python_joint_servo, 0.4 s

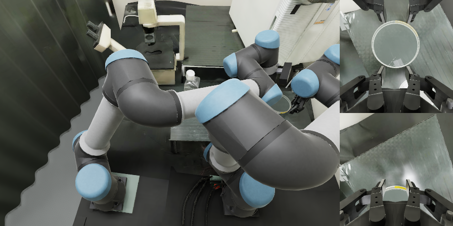R joints -231 -102 123 -111 -90 64, 338 -491 209, 0 0 -100, -90 43 0, 40. L joints -245 -56 69 -116 -105 48, 386 -388 205, -15 -31 -94, -91 42 1, 40. Camera -156 -8 953, 51 4 -86, 5 -100 -1
right.servo_j([-4.037, -1.785, 2.154, -1.937, -1.574, 1.114])
right.gripper.move(0.040)
left.servo_j([-4.283, -0.981, 1.210, -2.026, -1.835, 0.830])
left.gripper.move(0.040)

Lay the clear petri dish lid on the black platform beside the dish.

right.servo_j([-4.053, -1.732, 2.203, -2.039, -1.570, 1.094])
left.servo_j([-4.294, -0.941, 1.221, -2.083, -1.835, 0.820])
